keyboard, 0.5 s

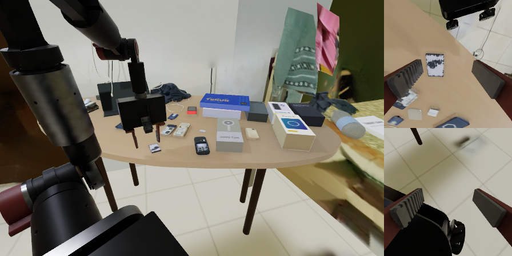R 373 755 -2, 23 81 55, 91 2 -41, 70. L -158 313 495, 0 100 -1, -88 0 -48, 70. Base. Head 47 28. Camera 364, 0 47 88, 100 0 0

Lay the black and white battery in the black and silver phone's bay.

B 8 2 -0.8
